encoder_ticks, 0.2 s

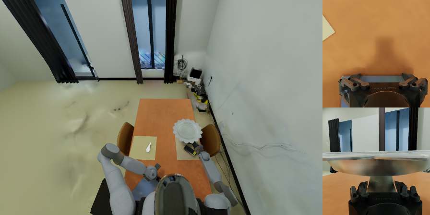R joints -50 59 3 68 35 13 -18, 683 -217 131, 89 45 -4, 45 -90 0, 67. L joints -19 -52 106 -122 -121 16 -46, 280 101 1, 15 -12 -98, -62 -78 0, 102. Camera -54 36 1300, 70 2 -72, 2 -100 -1
1483,2714,2081,2826,2448,2200,1848,67,1835,1453,3255,663,675,2232,1525,102

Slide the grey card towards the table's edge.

1483,2714,2081,2826,2448,2200,1848,26,1834,1475,3276,637,705,2227,1525,102
